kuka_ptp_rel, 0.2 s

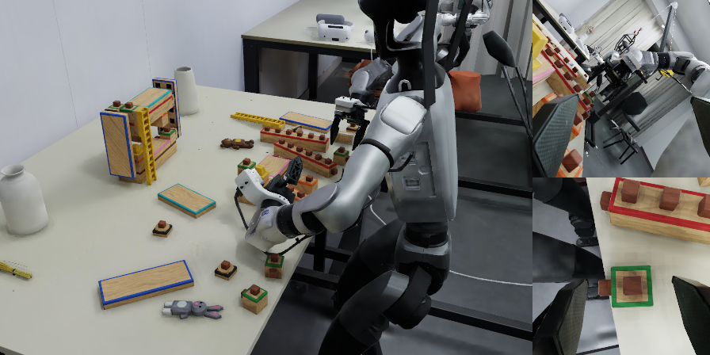R joints -74 -108 110 -13 47 -22 40, 164 -201 53, 12 63 -77, 98 -20 -1, 54. L joints -37 62 -55 15 -97 14 -81, 221 85 115, 6 -95 29, -61 20 77, 75. Camera -87 1000 638, 31 -81 -49, -93 -36 0

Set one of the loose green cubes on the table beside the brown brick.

R: PTP_REL {A1 1.80, A2 4.97, A3 1.05, A4 1.93, A5 -1.24, A6 -0.46, A7 -4.30}
R: GRIP(54.0)
L: GRIP(75.2)
